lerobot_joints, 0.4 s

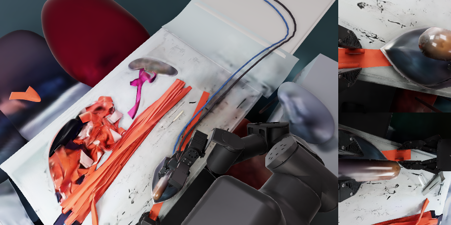R joints -5 -38 45 -150 38 53 82, 225 7 103, -4 58 -82, 96 26 14, 39. L joints 46 73 -6 -157 27 52 -6, 154 144 15, 20 -47 -86, -92 -38 -1, 36. Camera 187 19 917, 28 -25 -93, -68 -74 0
{"right_j1.pos": -5.0, "right_j2.pos": -37.8, "right_j3.pos": 44.7, "right_j4.pos": -150.1, "right_j5.pos": 38.0, "right_j6.pos": 52.7, "right_j7.pos": 82.1, "right_grip.pos": 36, "left_j1.pos": 45.6, "left_j2.pos": 72.7, "left_j3.pos": -5.9, "left_j4.pos": -157.4, "left_j5.pos": 26.6, "left_j6.pos": 52.4, "left_j7.pos": -5.6, "left_grip.pos": 34}

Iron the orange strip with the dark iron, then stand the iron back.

{"right_j1.pos": -14.3, "right_j2.pos": -39.8, "right_j3.pos": 29.2, "right_j4.pos": -156.3, "right_j5.pos": 30.1, "right_j6.pos": 58.0, "right_j7.pos": 97.3, "right_grip.pos": 0, "left_j1.pos": 45.6, "left_j2.pos": 72.7, "left_j3.pos": -5.9, "left_j4.pos": -157.4, "left_j5.pos": 26.6, "left_j6.pos": 52.4, "left_j7.pos": -5.6, "left_grip.pos": 22}
